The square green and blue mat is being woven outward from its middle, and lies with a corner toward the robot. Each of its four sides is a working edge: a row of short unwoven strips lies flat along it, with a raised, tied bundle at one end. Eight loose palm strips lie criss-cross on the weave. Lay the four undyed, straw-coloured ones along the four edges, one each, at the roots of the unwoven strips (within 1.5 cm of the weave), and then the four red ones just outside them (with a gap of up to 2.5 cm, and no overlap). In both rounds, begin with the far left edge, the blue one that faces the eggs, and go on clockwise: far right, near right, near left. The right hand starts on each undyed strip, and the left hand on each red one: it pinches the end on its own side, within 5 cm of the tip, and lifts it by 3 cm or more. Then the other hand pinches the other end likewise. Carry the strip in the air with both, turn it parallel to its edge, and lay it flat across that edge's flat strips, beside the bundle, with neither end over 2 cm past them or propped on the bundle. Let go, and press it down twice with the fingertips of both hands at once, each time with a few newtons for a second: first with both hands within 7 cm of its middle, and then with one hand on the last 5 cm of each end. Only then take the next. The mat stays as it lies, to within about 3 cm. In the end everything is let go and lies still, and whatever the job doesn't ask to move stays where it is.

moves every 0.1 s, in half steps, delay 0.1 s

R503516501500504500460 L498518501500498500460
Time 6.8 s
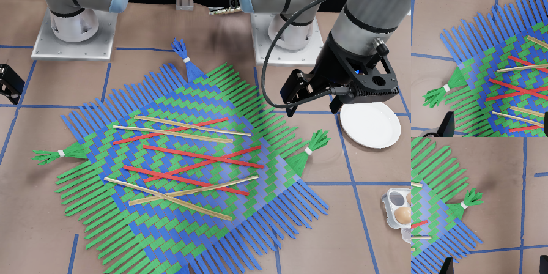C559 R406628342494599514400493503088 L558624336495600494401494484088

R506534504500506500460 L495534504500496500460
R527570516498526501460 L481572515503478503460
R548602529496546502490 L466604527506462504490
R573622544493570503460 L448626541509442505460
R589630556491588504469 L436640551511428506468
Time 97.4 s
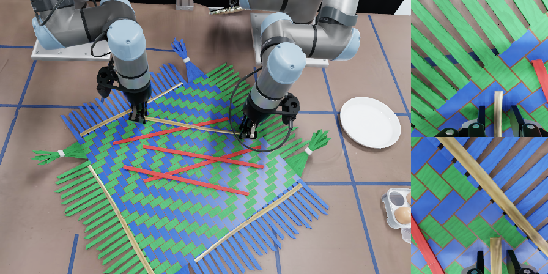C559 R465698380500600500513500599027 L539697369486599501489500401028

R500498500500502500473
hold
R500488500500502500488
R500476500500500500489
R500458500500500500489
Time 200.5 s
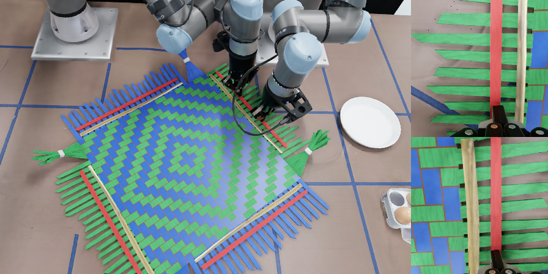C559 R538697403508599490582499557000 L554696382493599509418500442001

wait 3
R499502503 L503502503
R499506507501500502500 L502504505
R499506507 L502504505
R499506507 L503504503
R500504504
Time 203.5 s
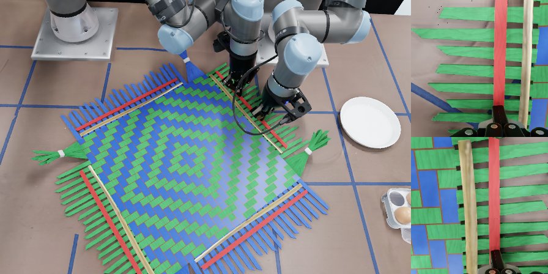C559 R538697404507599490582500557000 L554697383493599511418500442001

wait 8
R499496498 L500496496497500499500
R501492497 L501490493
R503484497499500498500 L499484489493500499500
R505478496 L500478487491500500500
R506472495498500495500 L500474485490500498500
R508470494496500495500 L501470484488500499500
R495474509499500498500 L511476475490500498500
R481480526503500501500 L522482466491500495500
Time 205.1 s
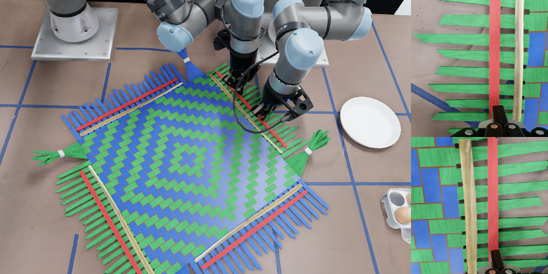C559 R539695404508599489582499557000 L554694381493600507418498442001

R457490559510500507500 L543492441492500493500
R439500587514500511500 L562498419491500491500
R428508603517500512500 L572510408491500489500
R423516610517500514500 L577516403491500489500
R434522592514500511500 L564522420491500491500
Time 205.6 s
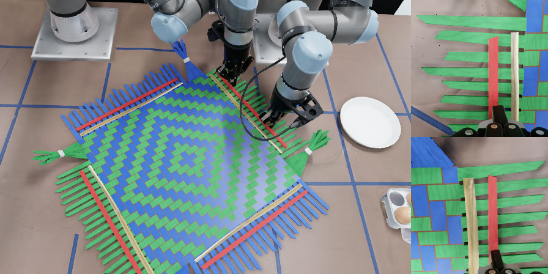C559 R532694413505600494582499557000 L561693372496600503418499442001

R447524572510500508500 L550524437492500493500
R466518546507500506500 L534520458496500495500
R480512529 L520514476
R491506515 L511506486
R495502509 L506502493
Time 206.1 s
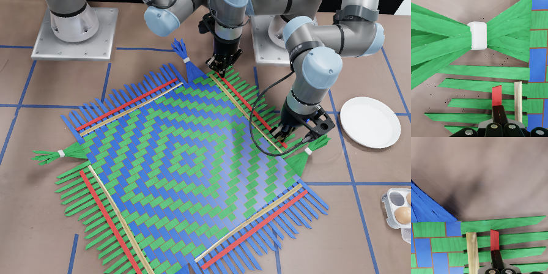C559 R525697422501600499582500557000 L567696364499600500418500442001

R498500505 L504500494
L503500497
hold
hold
hold
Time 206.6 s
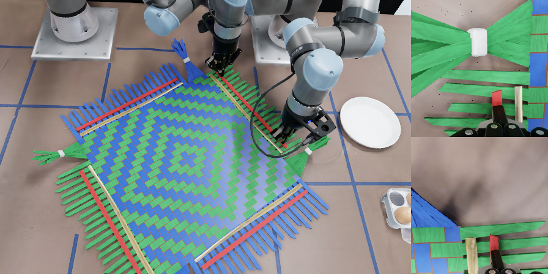C559 R525697423501600500582500557000 L568697363500600500418500442001

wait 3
R501504497 L499502503
R501508497 L501506502
R501508497 L501506502
R499506498 L501506502
R499504498 L501504502
R499504498
hold
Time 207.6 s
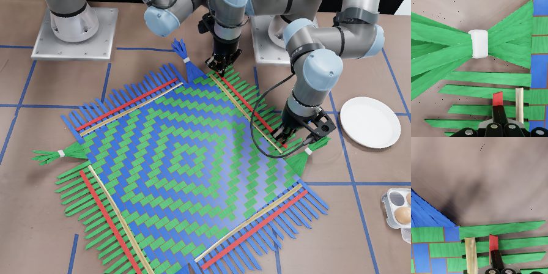C559 R525698423501600500582500557000 L568697363500600500418500442001

hold
hold
hold
hold
hold
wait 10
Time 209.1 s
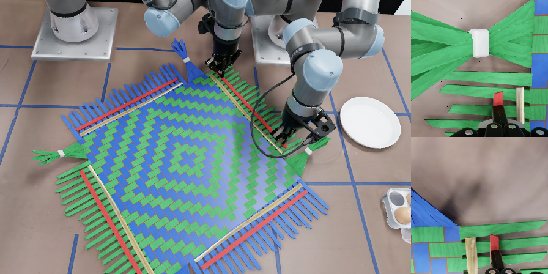C559 R525698423501600500582500557000 L568697363500600500418500442001

hold
hold
hold
hold
hold
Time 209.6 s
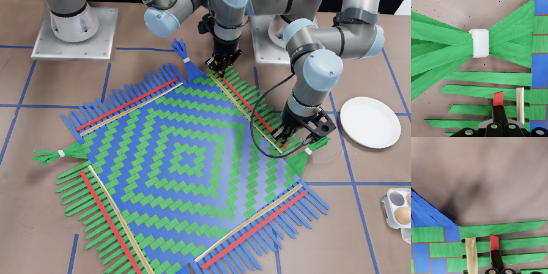C559 R525698423501600500582500557000 L568697363500600500418500442001

hold
hold
R500494500 L499496498
R502490499 L500490496
R504482498499500498500 L501484493497500499500
R505476496 L501476488495500498500
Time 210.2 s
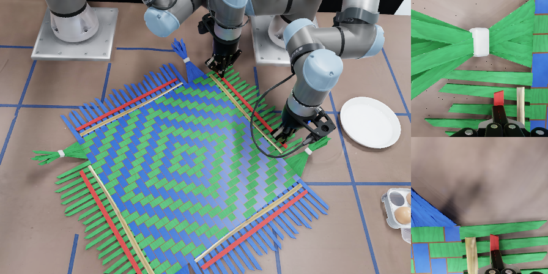C559 R525698423501600500582500557000 L568697363500600500418500442001

R508470494498500495500 L502472486492500497500
R510468493498500495500 L501470484490500498500
R505456498498500495540 L502458486493500499540
R503446501498500496540 L503446488496500500540
R491420515500500500540 L510422484500500500540
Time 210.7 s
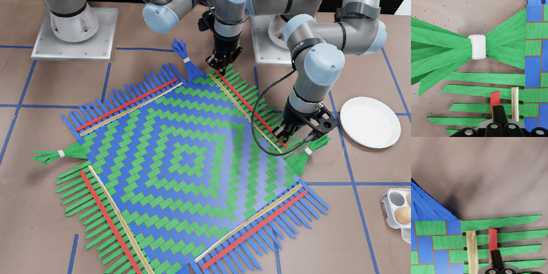C559 R525694423502600499582499557000 L568693362500600497418499442001

R481396526502500504540 L516398482504500500540
R476384535502500504540 L520386477504500500540
R472376539502500505540 L522378477507500501540
R477392532502500504540 L518394481504500500540
R484410523502500504540 L514412487504500500540
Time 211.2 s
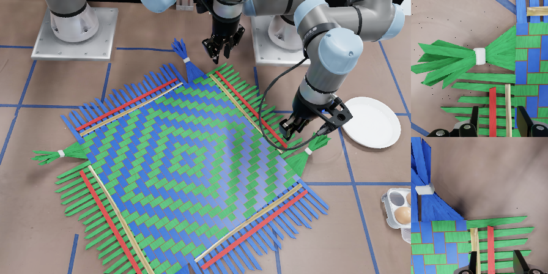C559 R523680426501600500582500557047 L570679359500600499418500442046

R491438515501500502533 L509438491502500499537
R495460509500500500519 L506462495500500500524
R498476505500500500508 L503478497500500500510
R499486503500500500507 L503488497500500500508
R501492502 L501492497
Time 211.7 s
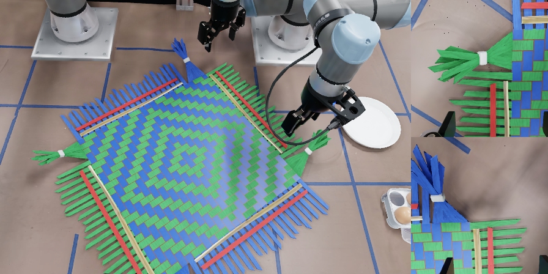C559 R521671428500600500582500557087 L572671358500600501418500442087

R503494501 L501494497
R503496501 L501496497
R503496501
hold
hold
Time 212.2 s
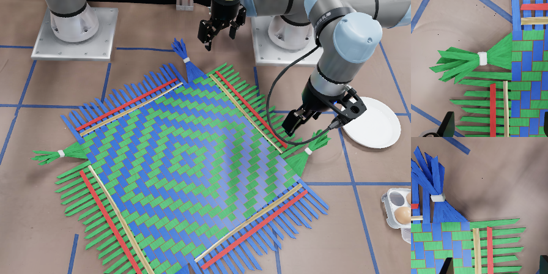C559 R521670428500600500582500557087 L572670358500600501418500442088

hold
hold
hold
hold
hold
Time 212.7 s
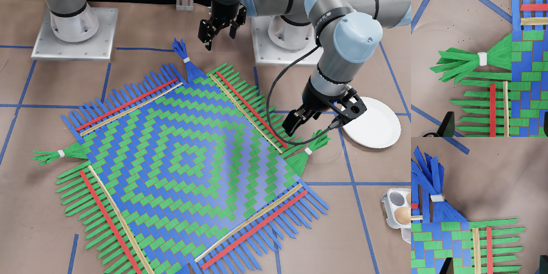C559 R521670428500600500582500557087 L572670358500600501418500442088

hold
hold
hold
hold
hold
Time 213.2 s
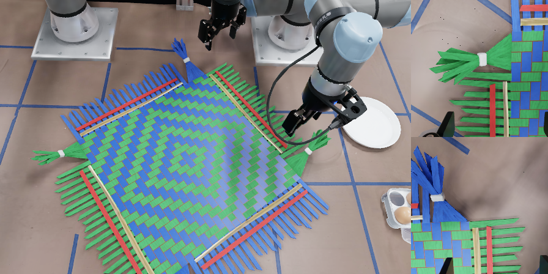C559 R521670428500600500582500557087 L572670358500600500418500442088

hold
hold
hold
hold
hold
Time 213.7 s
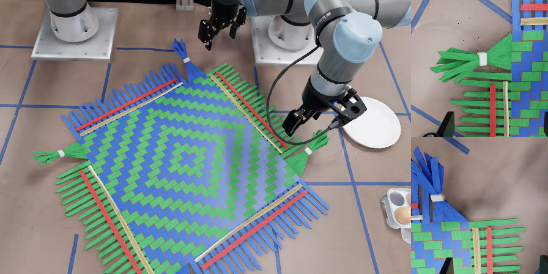C559 R521670428500600500582500557087 L572670358500600500418500442088

done
